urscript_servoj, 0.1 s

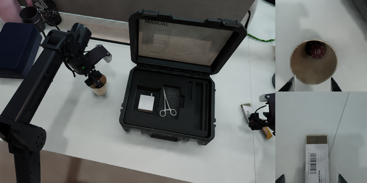R joints -21 111 83 -32 -22 -34, 462 -417 61, 53 19 -83, 32 -95 -1, 64. L joints -7 128 134 -84 6 32, 468 230 137, 14 -13 -98, -63 -77 1, 44. Camera 146 -7 778, 42 8 -91, 19 -98 0
servoj([-0.3724, 1.9395, 1.4409, -0.5590, -0.3887, -0.6008]) # right
rq_move(68) # right
servoj([-0.1246, 2.2312, 2.3363, -1.4635, 0.1033, 0.5566]) # left
rq_move(128) # left

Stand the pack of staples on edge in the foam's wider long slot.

servoj([-0.3698, 1.9718, 1.4280, -0.5148, -0.3858, -0.5991]) # right
rq_move(66) # right
rq_move(129) # left
